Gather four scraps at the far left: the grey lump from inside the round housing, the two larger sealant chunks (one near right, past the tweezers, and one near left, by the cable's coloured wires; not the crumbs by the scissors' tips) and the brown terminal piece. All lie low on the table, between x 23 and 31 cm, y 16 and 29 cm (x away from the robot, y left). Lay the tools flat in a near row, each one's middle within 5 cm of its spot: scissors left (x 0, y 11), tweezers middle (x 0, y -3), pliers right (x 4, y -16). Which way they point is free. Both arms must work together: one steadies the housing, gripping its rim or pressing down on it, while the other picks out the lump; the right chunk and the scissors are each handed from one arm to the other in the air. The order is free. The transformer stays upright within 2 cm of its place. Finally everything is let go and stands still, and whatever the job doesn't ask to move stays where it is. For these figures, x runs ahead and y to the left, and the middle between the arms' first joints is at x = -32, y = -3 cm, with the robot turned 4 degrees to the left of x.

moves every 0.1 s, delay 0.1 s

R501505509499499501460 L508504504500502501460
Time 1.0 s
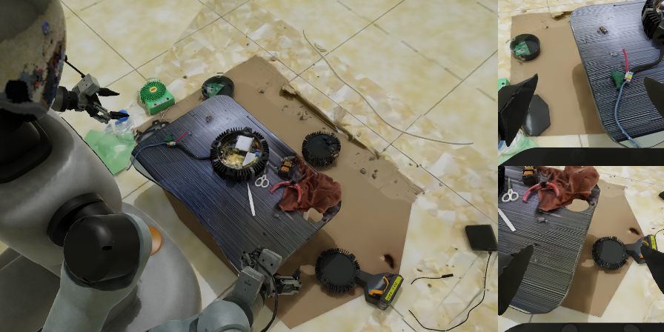C557 R519762350543557570586498448092e406730261 L408764468573557537546499411092e293709377

R501510519498497501460 L516507507499503502460
R497512529495492503460e541501479 L521509509498507504460
R492514532492490504460e556500473 L524510508497510506475e492500566
R492512528493490503466 L520508508498509505487e492491564
R490511529493490503478 L519510507499510506495
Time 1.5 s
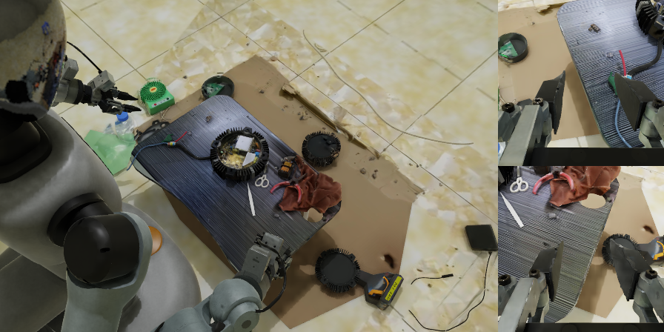C557 R518767361534564569590498457035e423729255 L417767471573563527536498407042e292711395

R489515529491489503491e618431448 L520512507498511507500
R485519524489488503500e605442473 L519508507499509506500e505483563
R486519523490488503500 L519509507499509506500e508474566
R488516528490488503500 L521512506499511508500
R491514525491490501500e584463523 L518510509499509507500
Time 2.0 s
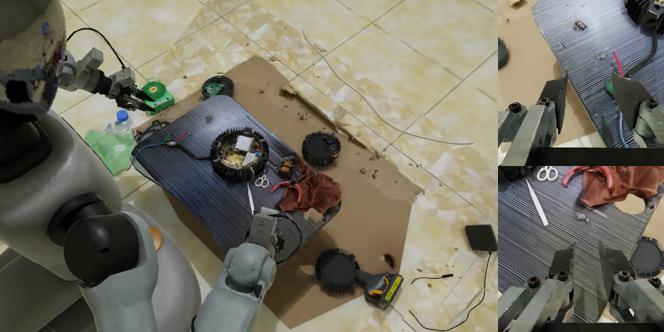C557 R511774377516576563597500476020e471706244 L429772474568572510516499401040e296701430

R493514523491490500500 L518509509500509507500e523462562
R489516527490489501500 L520511508500511507500e534439574
R494513524491490500500e560476544 L517511509501510507500
R493516526490489500500e562471554 L514513510501509508500
R493519529487488499500e565466569 L518513510501510509500
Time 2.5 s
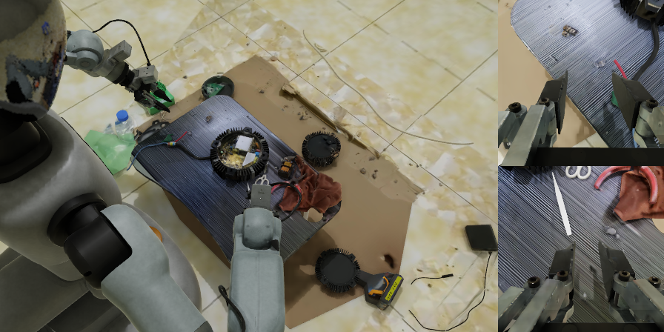C557 R506779388505582557599501490020e501696258 L438776477561579499500499400040e309686457

R495520528487488499500e563461575 L525508509500509506500e528547511
R496524530485486497500e563456589 L527505509500509504500e534509525
R500527531483484496500e559451601 L522509510501510507500
R505526526483485494500e548452596 L519510509501509506500
R513525517486488493500e532462579 L521512510502510507500
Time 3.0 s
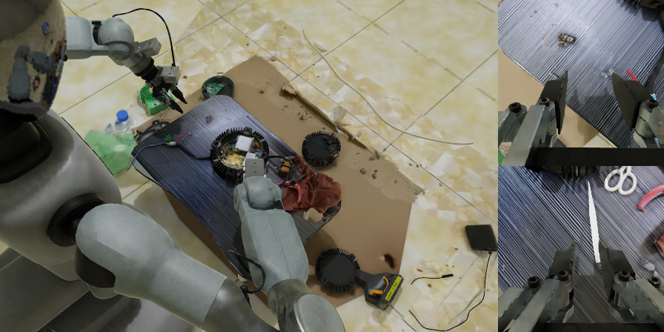C557 R497788403493591541599504509020e521688285 L450781480549586489480499402040e327698467

R514520510492493494500 L523515509503512508500
R503514503496497499500 L517509509502508505500
R500505502 L513509508502506504500
R502502500e503483513 L512511507502507505500
Re503479515 L515509503501507504500e529497511
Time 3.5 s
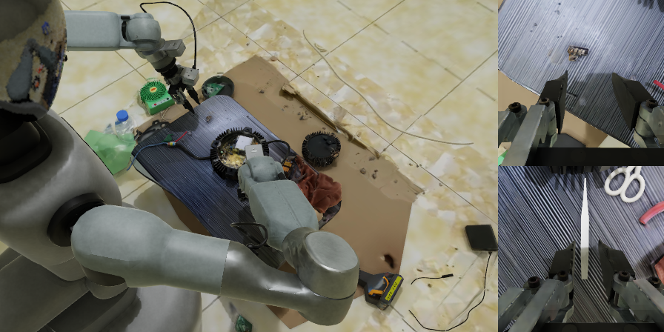C557 R500794406494594535599501516020e528680303 L458786483539591486465500406040e341698475

R503500498 L510508506502505504500e523493509
R501501499 L505506505501503503500
Re501486511 L504506502501502502500
Re501479515 L502507503501502502500
R503500499 L503506500500503502500
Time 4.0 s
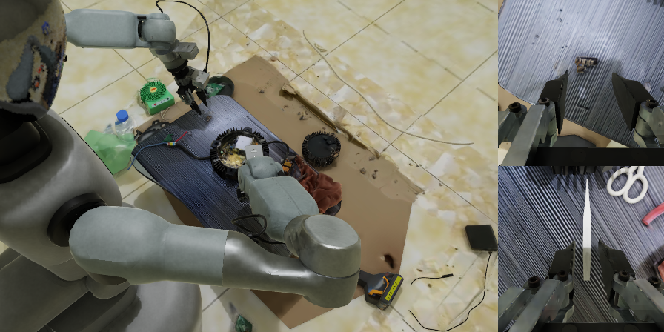C557 R500794406494594534599500516020e529672309 L463790484533593485458500409040e352697478

R502500499 L503506502e509494504
Re500480515 L503506502501502501500e508492504
Re500476519 L501506503
R502500499 L502504501
L501502501
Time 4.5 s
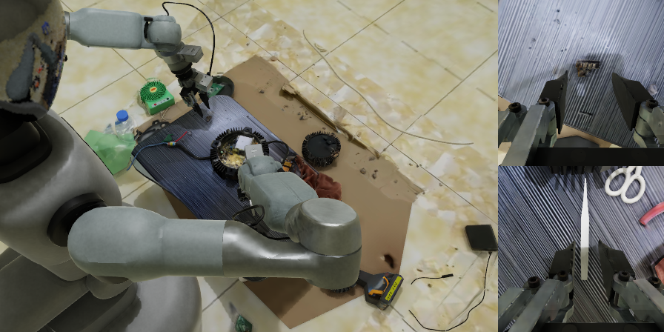C557 R500794406494594534599500516020e529667313 L464792484531594484455500411040e355696479

Re499490508
Re499490508
hold
hold
hold
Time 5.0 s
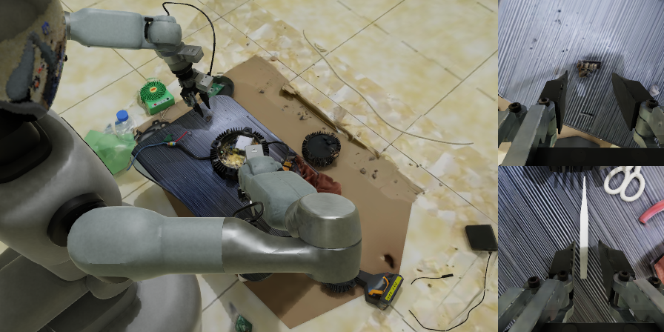C557 R500794406494594534599500516020e529665314 L464792484531594484455500411040e355696479

hold
hold
hold
hold
R499502501 L500502500500502501500
R499504501 L501505500500504501500
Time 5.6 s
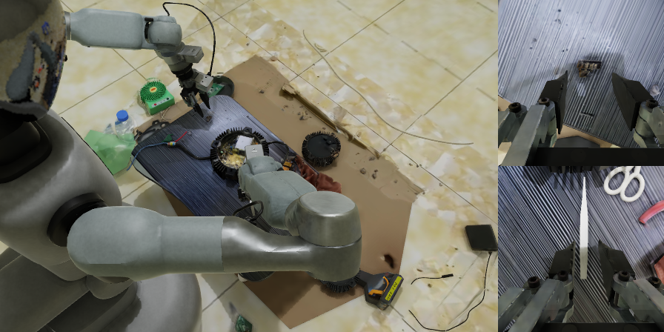C557 R500794406494594534599500516020e529664315 L464793484530594484454500411040e356696479

R499505501e499493514 L503505499500504500500
R500504501e499490516 L502503500
R502504501 L501503499500502500500
R502505502 L501504498e505494502
R500506502 L502505498499502500500e506494503
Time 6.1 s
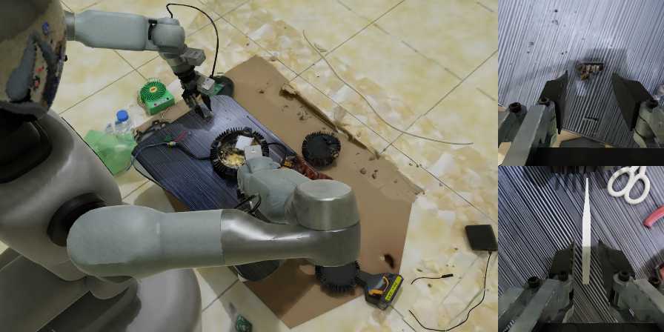C557 R500796407494594534599500516020e528662320 L465796484529594483450500413040e358696479

R500504501e499496512 L502503500
R500504502e499494513 L501503500
R501505502 L501503499
R501506502 L501504498
R500504501 L501503499
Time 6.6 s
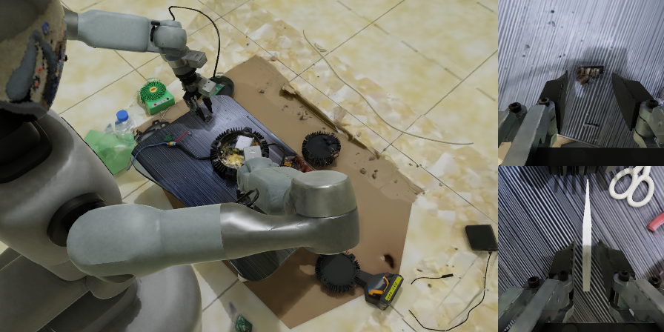C557 R499798408494594534599500516020e528661324 L466797484529594482449500414040e360695480

R501503501 L501503499e504494502
R500504501e499498508 L502504499e505494502
R500504501e499497509 L502503500
R501503500
R502503500
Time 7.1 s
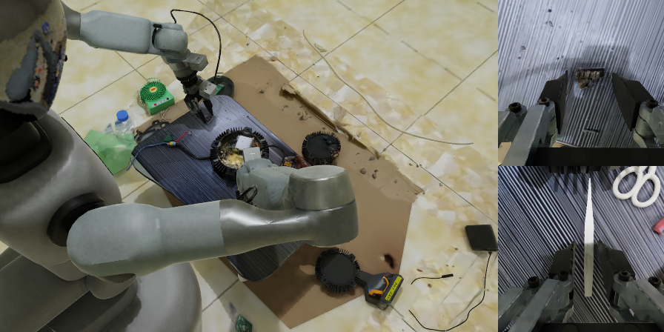C557 R499800408494594534599500516020e528661326 L466799483529594482449499414040e362694480

R501504500
R500504499
R500504500 Le503493502
R501504500 Le503492502
R500500500 L500500500
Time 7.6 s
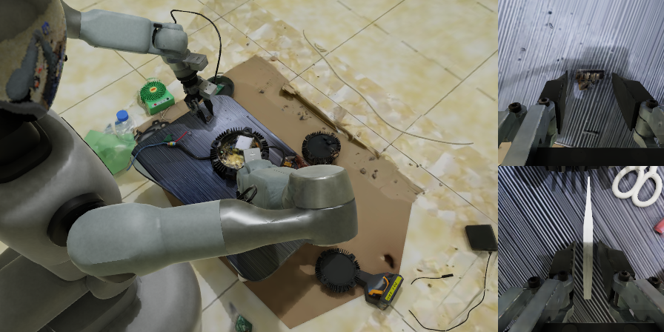C557 R499801409494594535599500516020e528662327 L466799483529594482449500414040e362693481

R500500500 L500500500
hold
hold
R500501500500500500481 L500501500500500500469
R500502500500500500481 L500502500500500500469
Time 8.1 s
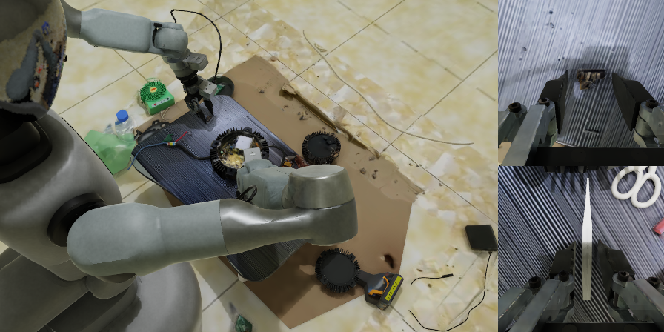C557 R499801409494594534599500516016e528662327 L466799483529594482449500414036e362693481

R500502500500500500488 L500501500500500500478
R500501500500500500494 L499501500500500500485
R500501500500500500494 L499501500500500500485
R500501500500500500494 L499501500500500500485
R500495491 L501492505
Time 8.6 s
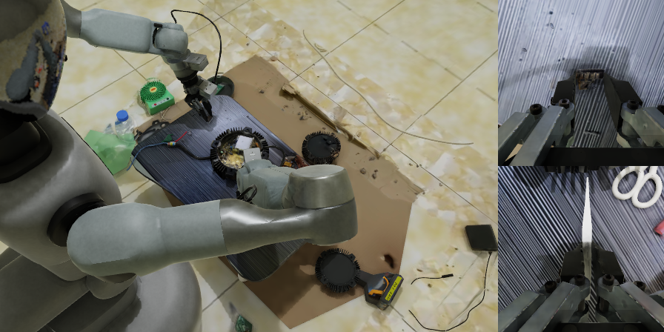C557 R499801409494594534599500516007e528662327 L467799483529594482449500414024e363693481

R499488481500499500494 L503484509500499500490
R484483480500497500494 L513483528500494500490
R468482485500495501494 L520487543500491500490
R447489498500493501494 L521498546501491499490
R438496508500492500494 L517508540500492499490
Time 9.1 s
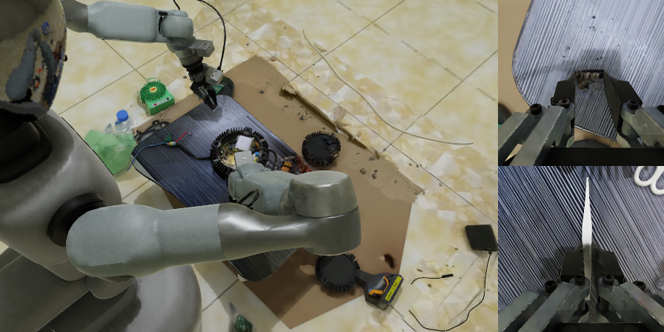C557 R490795403494594534598499521007e527660325 L473794497531594485456500410024e368692481

R438505512500491501494e499519534 L508514523500496500490
R450513511500493501494e498525532 L503512511
R471515506500497501494 L500506503
R488512503
R500507502
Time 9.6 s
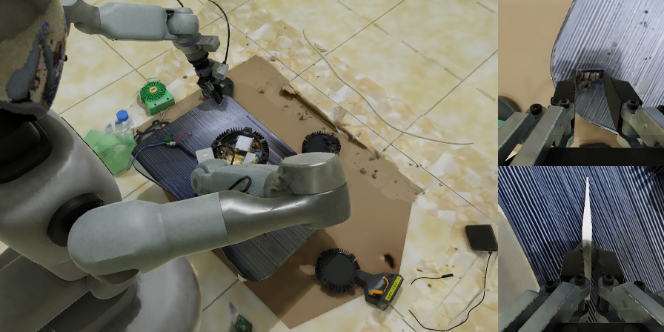C557 R470799407490594533595500530007e527666336 L475799502531594486460500408024e374694481

R500502501 Le503496501
Le503496501
hold
hold
hold
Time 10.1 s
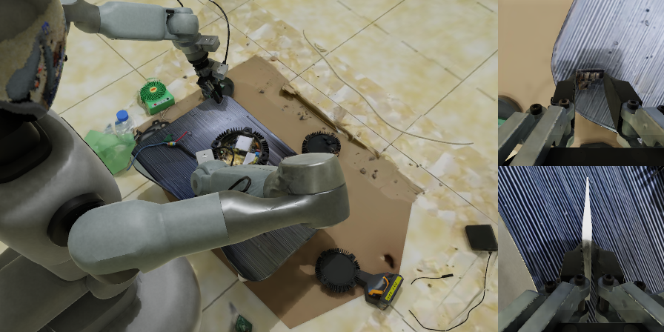C557 R470801407490594533595500530007e527668337 L475799503531594486460500409024e374693481

hold
hold
hold
hold
R500500500500500500514 L500500500500500500514
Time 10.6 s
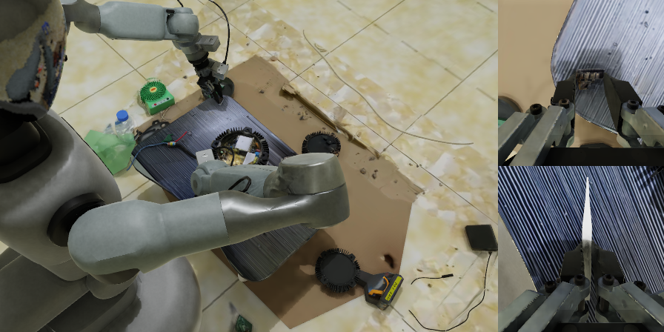C557 R470801407490594533595500530007e527668337 L475799503531594486460500408024e374693481

R500499500500500500514 L500500500500500500513
R500499500500500500511 L500499500500500500510
hold
R505490499 L500490496
R510481497 L500482491499499500500
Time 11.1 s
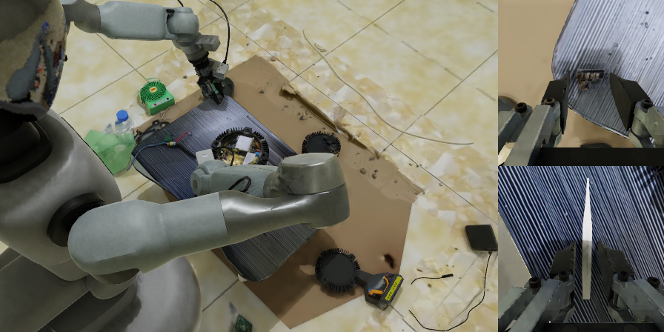C557 R470799407490594533595500530019e527665334 L475798502531594486460500408036e372692481

R529479491501498500500 L500474474499498498484
R545481485501496501500 L500472458499497496484e471487502
R560489481500497500500 L501475441498498495488e470491500
R565494482500498499500 L500480436498498496500
R566498481500498499500 L499484434497498496500
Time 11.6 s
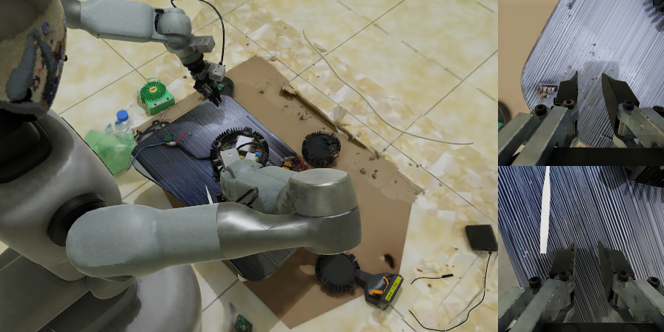C557 R490791400485593533593501538019e527656319 L475786483537592487467500406020e363687482

R566500481501498499500 L499484435498498496500
R565503481501498499500 L496488439499499497500
R562506481500498499500e499507475 L495490440499499497500
R547509487e501512483 L496493455499499497500
R532511493501501500500 L497494467
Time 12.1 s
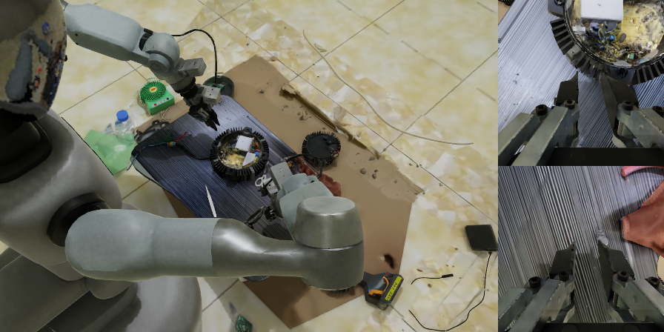C557 R516793392484593533590500543019e526654307 L475780457544589487472500404020e358681482

R514507497 L498497485e502492501
R508503497 L499499494e502492501
R501501498
hold
hold
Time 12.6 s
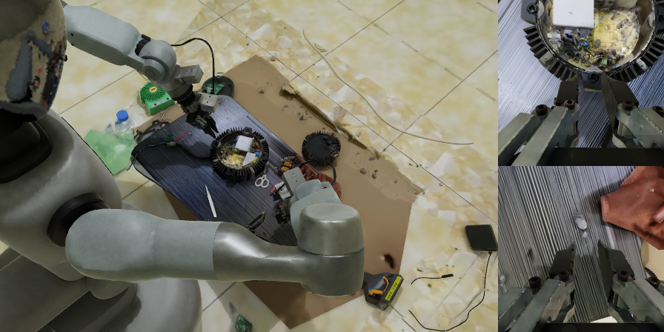C557 R521795390484593534590500543019e526656306 L474779451544589487472500404020e358680482

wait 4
R500502501500499500500
R499505501500497500500
R499506501500497500500
R499505502500498500500
R499505502500498500500
R499505503500497499500
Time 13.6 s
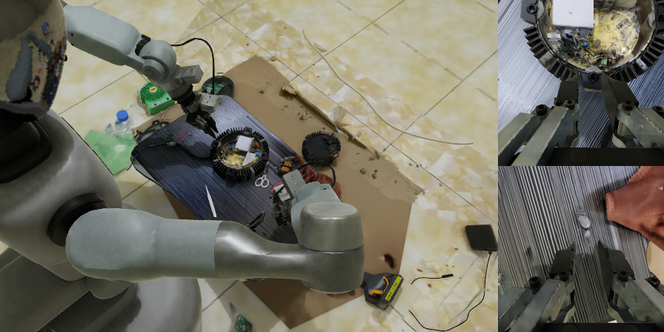C557 R521797390482592534589500546019e527657308 L474779451544589487472500404020e358680482

R499505504
R499504505
R499504504
R500503503
R500503503
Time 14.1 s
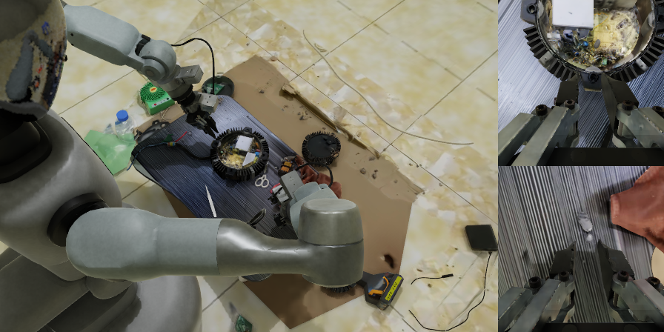C557 R520800391482593533588500548019e527659310 L474779451544589487472500404020e358680482

R500503503
R500503503
R500502502
R500503501
R500500500
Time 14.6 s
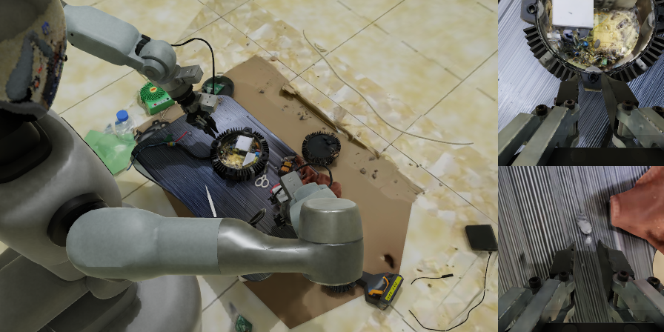C557 R520801392482592534588499548019e528659311 L474779451544589487472500404020e358680482

R500500500
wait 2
R500501500500500500481
R500502500500500500481
R500502500500500500488
hold
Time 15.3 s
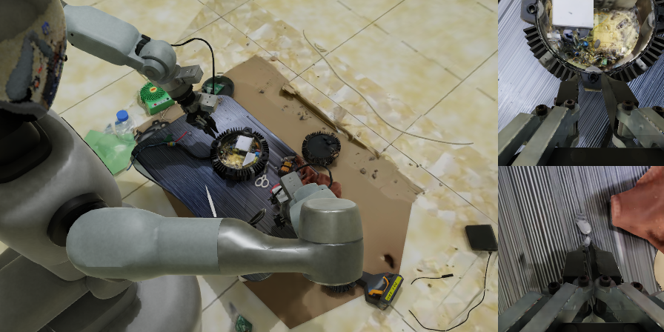C557 R520801392482593534588500548005e527659311 L474779451544589487472500404020e358680482

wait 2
R496491503
R492480505500498500496
R473473516501494500496
R458473524501492500496 Le507483502
R444477531501490501496e500498515 L495499491499501497500e499481501
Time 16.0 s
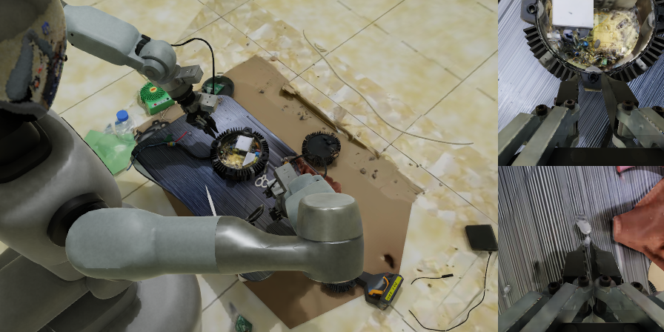C557 R512793396481593532585499553005e527656313 L475779451545588486472499404020e356679482

R443482533501489500496e502504520 L489499485499503494500
R440486534501489501496 L478500468495506490500
R439488534501489501496 L473498455493509486500
R443492532500490501496 L472503448492510486500
R444494532500490501496e496509542 L477505447491509486500
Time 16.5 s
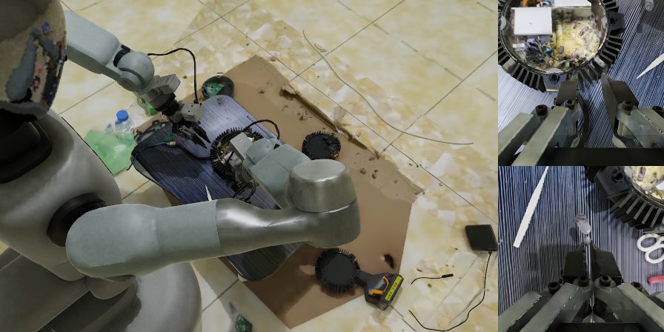C557 R487787411476593529575499566005e527656325 L468778438559578477461501408020e348678480

R459497526501492500496e496509533 L489509463493506490500
R473499520501495500496 L499513478495503495500
R489501511 L504508492498501498500
R497499505 L500504500
R501499502 L500501502
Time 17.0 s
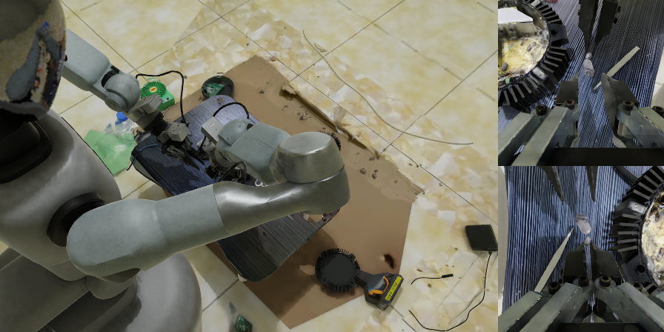C557 R471786420473593526568499573005e525658339 L465781424565567465453500412020e344682479

L500501502
L500501502
hold
hold
hold
hold
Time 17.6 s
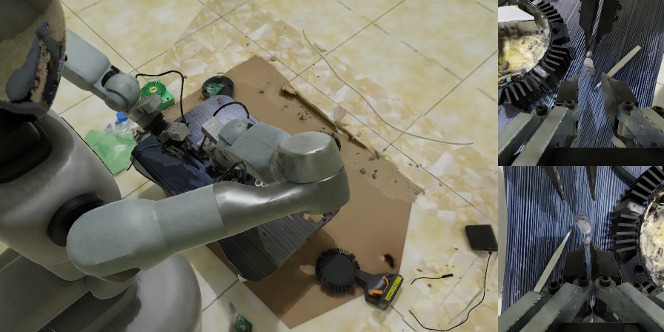C557 R472786421473593526569499573005e525658339 L465781424565567465454499411020e345682479

L503504498500497500500
L506507495500495500500
L506508491499497500500
L506507492499498500500
L507506497
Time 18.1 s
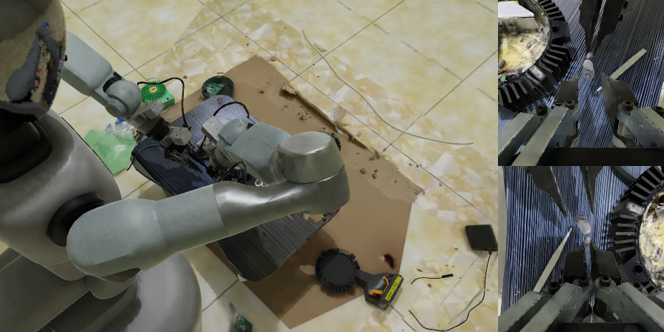C557 R472786421473593527569499573005e525658339 L467785423567567469459499409020e348684480

L507505497
L505503499501500500479
L502501500500500500479
L500499500500500500488
L500499500500500500491
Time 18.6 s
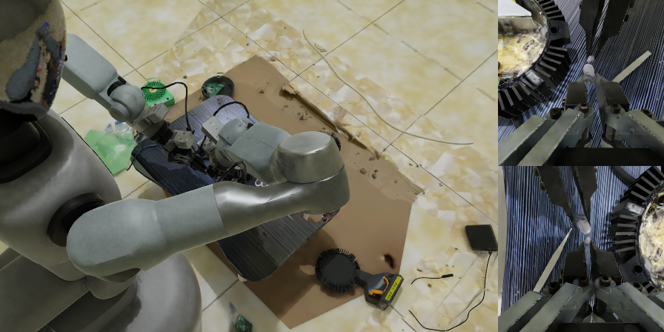C557 R472786421473593527569499573005e525658339 L469786422567567470459499409009e351685480

L500499500500500500491
L500499500500500499491
hold
hold
hold
hold
